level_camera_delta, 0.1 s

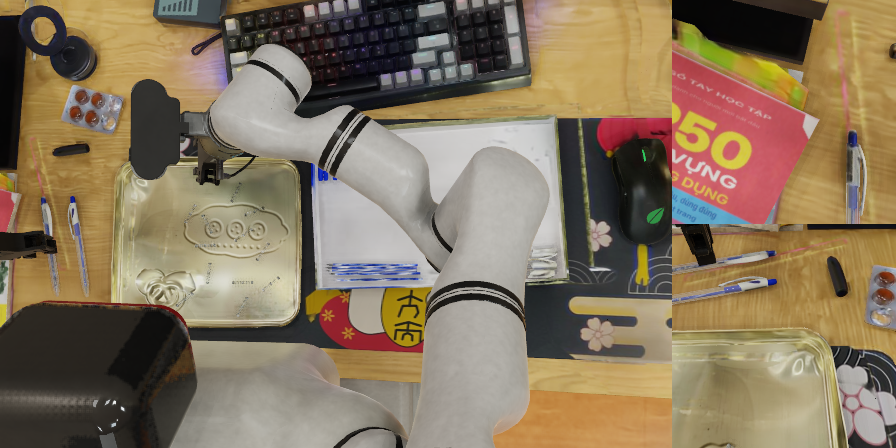R -309 825 162, -50 87 0, -1 -1 100, 31. L -535 819 42, 0 100 0, 98 0 19, 24. Camera 854, -16 98 8, 99 16 0

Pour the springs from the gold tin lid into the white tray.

R501504501500501500499 L500500500500500500501
